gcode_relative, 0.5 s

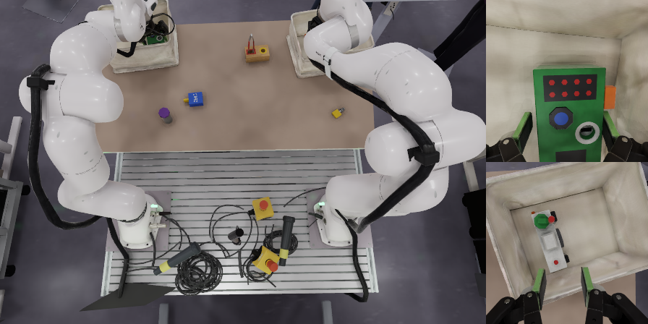R 600 -329 188, 35 -15 -92, -9 -99 12, 48. L 693 346 43, 19 -6 -98, 23 -97 10, 82. Camera -141 -26 1069, 28 0 -96, -1 -100 -1

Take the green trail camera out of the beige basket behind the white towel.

T1 G91 G1 X-56.8 Y-5.9 Z0.9 A-4.2 B-9.8 C-17.5 S48.4
T2 G91 G1 X-1.4 Y7.2 Z-1.3 A4.6 B0.8 C0.0 S82.3
